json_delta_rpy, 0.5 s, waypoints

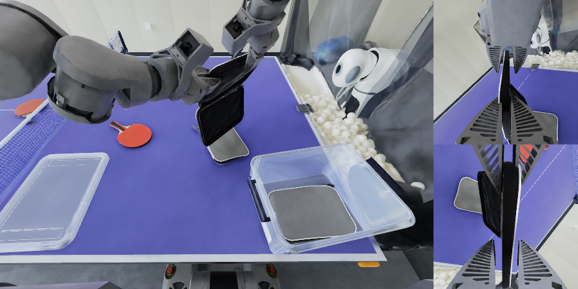R 594 -54 409, 58 10 -81, 60 62 51, 48. L 515 30 402, 80 -44 -41, -60 -64 -48, 14. Base. Head 0 48. Camera 50 25 650, 66 -1 -75, -1 -100 0

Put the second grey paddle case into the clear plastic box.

{"right": {"position": {"x": -13.4, "y": -8.4, "z": 73.6}, "rotation": {"roll": 1.5, "pitch": 1.0, "yaw": -0.1}, "grip": 0.35}, "left": {"position": {"x": -3.1, "y": -2.2, "z": 3.0}, "rotation": {"roll": 0.3, "pitch": 0.2, "yaw": -0.6}, "grip": 0.00}, "base": {"forward": -0.1, "left": 0.0, "turn_left": 0.0}, "head": {"pan": 0.1, "tilt": -0.2}}
